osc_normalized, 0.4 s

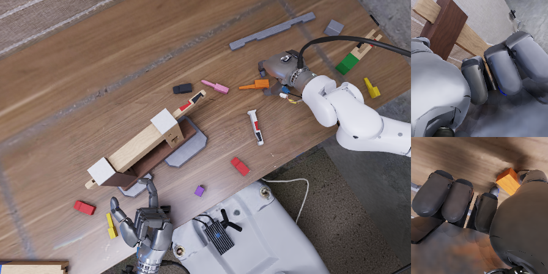R 569 -330 14, 11 14 -98, -86 51 -3, 35, tips -23 -142 237, -20 -182 236, -4 -138 138, 19 -142 130, 32 -145 124. L 483 155 149, 86 8 50, 8 -100 3, 62, tips -56 133 232, -54 203 232, -18 138 131, 4 142 127, 22 145 123. Camera 386 2 768, 18 -11 -98, -54 -84 0

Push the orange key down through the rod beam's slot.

[0.001, -0.001, -0.016, 0.005, 0.007, 0.006, 0.77, 0.015, -0.042, -0.019, 0.018, 0.048, -0.020, 0.000, 0.000, 0.000, 0.000, 0.000, 0.000, 0.000, 0.000, 0.000, 0.000, 0.000, 0.000, 0.000, 0.000, 0.000, -0.37, 0.000, 0.000, 0.000, 0.000, 0.000, 0.000, 0.000, 0.000, 0.000, 0.000, 0.000, 0.000, 0.000, 0.000, 0.000]
